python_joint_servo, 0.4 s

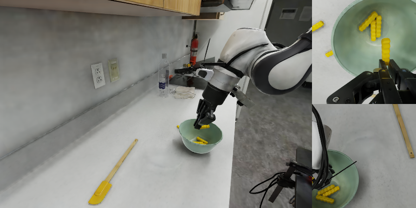R joints -65 19 67 -140 -26 161 -15, 542 69 116, 24 16 -96, -60 80 -2, 10. Camera 362 540 456, 56 -68 -47, -77 -64 1
arm.servo_j([-1.137, 0.336, 1.166, -2.447, -0.448, 2.811, -0.265])
arm.gripper.move(0.010)

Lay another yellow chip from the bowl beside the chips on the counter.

arm.servo_j([-1.126, 0.364, 1.160, -2.411, -0.447, 2.788, -0.252])
arm.gripper.move(0.000)
